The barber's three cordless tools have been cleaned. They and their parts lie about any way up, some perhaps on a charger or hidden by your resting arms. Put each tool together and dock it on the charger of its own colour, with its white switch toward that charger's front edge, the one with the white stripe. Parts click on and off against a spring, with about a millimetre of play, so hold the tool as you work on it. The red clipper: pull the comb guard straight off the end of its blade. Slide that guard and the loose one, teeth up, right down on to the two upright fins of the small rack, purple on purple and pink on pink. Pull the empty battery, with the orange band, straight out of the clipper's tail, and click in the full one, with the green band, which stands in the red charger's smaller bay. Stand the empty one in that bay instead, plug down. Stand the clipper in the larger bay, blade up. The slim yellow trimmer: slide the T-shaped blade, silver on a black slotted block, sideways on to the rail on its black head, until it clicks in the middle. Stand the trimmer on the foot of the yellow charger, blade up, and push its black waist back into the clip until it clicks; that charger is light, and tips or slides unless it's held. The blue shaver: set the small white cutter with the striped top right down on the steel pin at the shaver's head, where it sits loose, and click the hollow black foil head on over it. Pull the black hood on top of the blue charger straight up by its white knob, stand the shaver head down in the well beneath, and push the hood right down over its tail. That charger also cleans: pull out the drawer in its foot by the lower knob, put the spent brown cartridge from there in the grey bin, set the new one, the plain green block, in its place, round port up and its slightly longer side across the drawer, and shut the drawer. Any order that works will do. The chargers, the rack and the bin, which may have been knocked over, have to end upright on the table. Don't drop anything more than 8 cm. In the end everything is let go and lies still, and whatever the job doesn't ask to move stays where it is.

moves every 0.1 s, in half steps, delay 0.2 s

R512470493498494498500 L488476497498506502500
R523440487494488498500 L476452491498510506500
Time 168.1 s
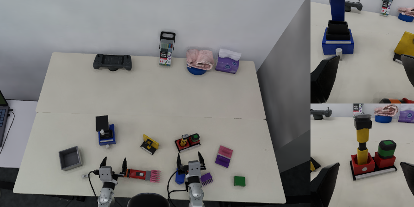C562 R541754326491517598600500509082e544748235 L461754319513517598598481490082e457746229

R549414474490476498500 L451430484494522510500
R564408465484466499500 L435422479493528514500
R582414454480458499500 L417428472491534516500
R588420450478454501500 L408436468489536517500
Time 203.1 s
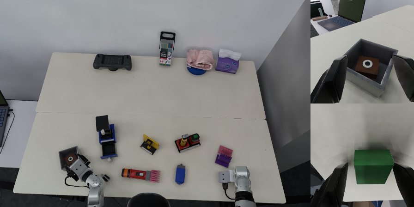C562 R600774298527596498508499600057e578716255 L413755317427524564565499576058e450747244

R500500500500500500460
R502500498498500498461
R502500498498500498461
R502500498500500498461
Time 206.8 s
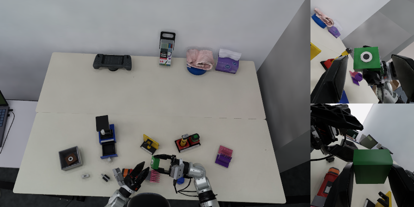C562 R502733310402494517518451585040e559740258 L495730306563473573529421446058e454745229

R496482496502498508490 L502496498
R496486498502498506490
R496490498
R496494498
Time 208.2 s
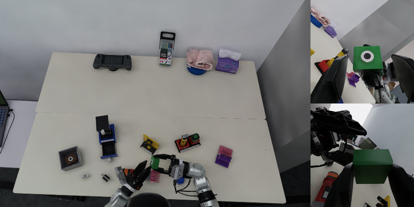C562 R501730309402490516519451585040e558740258 L498729307564471571525420445058e455747232

L513500515
L508502510
L510502510
L511502511
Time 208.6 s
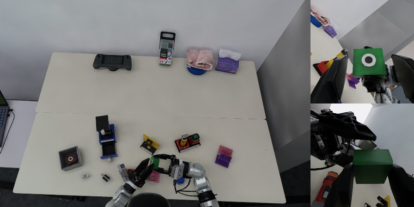C562 R501730309402490516519451585040e558740258 L499729309564471572526420445058e456748234

L513500513
L508502510
L506502506
L502504502
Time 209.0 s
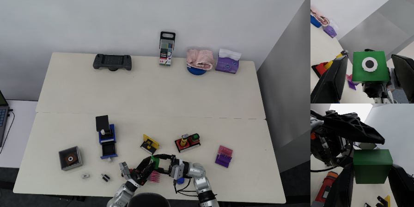C562 R501730309402490516519451585040e558740258 L501728311564471572526420445058e457748236

L502502502498502502460
L502502502498502502460
L502502500500502502460
L502502498500502500460
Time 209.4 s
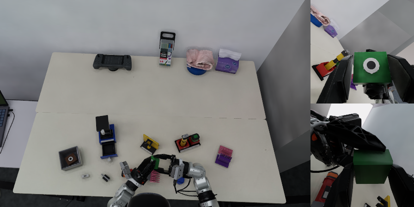C562 R501730309402490516519451585040e558740258 L501728312564473572526420446044e457748237

L502502498500502500460
L502502500500500500460
hold
hold
hold
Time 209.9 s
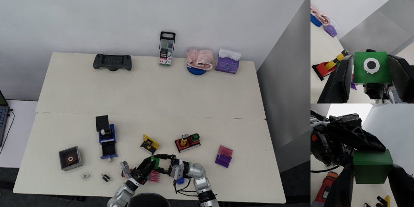C562 R501730309402490516519451585040e558740258 L502728312564472572526420446044e457748237

hold
R498500500500500500515
R498500500500500500515
R498500500500500500512
L496496502
L496496502
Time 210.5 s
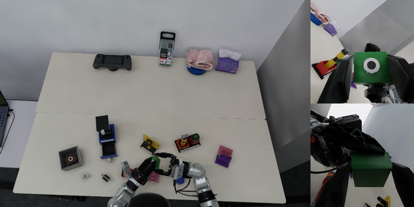C562 R501730309402490516519451585053e558740258 L502729311565473571526420446044e458748237

L496498502
L498496500
R520504497
R538506494
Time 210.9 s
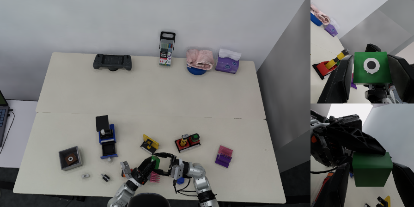C562 R501730309402490516519451585053e559740258 L502729312564473572527420446044e458748237

R548504494
R548502498
R532500498 L482510509497494512490
R518498501 L465520520491488522490
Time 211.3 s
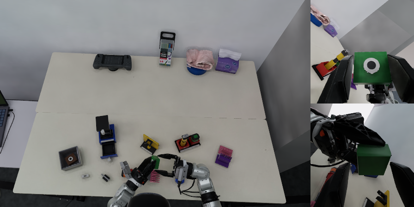C562 R506731308402492515517450585053e560740257 L502729312564473572526420446044e457748237

R508498502 L445530529488480537490
R508500502 L434532535486476543490
R506500502 L426532538484474547490
R506500502 L424532540484474549490
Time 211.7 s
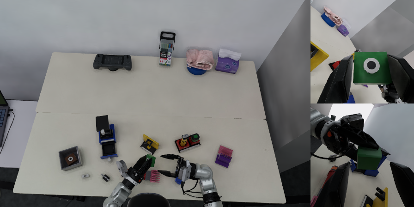C562 R508731308402491515518450585053e561739256 L496732315561486578542422453044e454748238

R506500502 L420532540484474549490
L418534540484474549490
L418536538482472549490
L416538540482472549490
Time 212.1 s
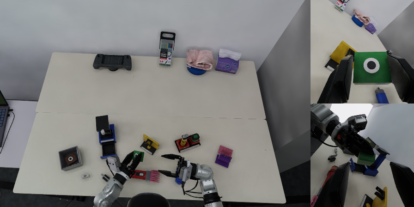C562 R509731308402490516519450585053e561739256 L484738321550511586569435469044e447746242

L414542540482470549490
L412544540482470549490
L408546541484470551490
L406550541482470551490
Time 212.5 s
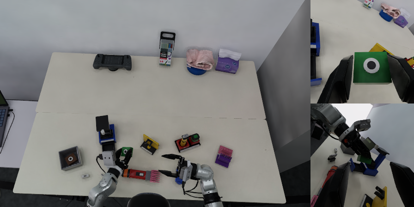C562 R509731308402490516519451585053e561739256 L471745327531532590588454486044e443744248

L408558541482470551490
L408564539482470551490
L419560532488474545490
L433552525492478536490
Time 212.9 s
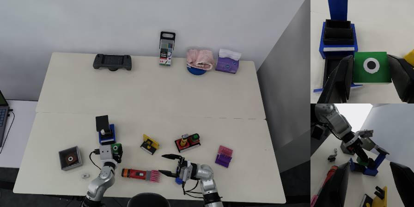C562 R509731308402490516519451585053e561739256 L459754333506547588598481504044e441743254

L455526518497486522490
L473504513501492512490
L480490509504496506490
L482488509504496504490
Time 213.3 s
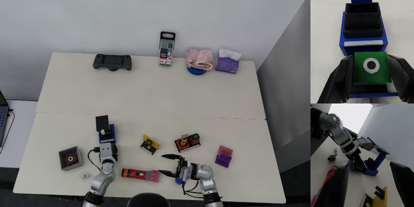C562 R509731308402490516519451585053e561739256 L451764336490552584599499513044e442742257

L484488509504496504490
L482488509504496504490
L486490507
L490492504
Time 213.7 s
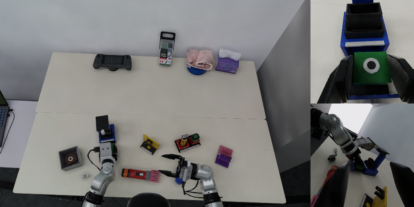C562 R509731308402490516519451585053e561739256 L450764336489552585599499513044e442742257

L494494504
L498496502
hold
hold
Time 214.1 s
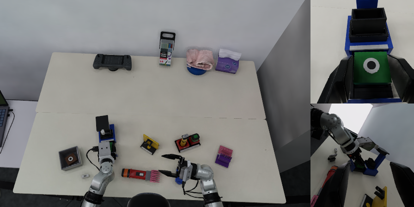C562 R509731308402490516519451585053e561739256 L449763337487551585599500515044e442742257

hold
L500502500500498500490
L500504500502494500490
L500510500
L500516500
L500522498
L504524496
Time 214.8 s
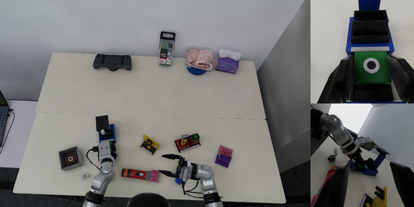C562 R509731308402490516519451585053e561739256 L448763338485549586598500517044e442743257

L504520496
L504512496
L504510496
L504508496
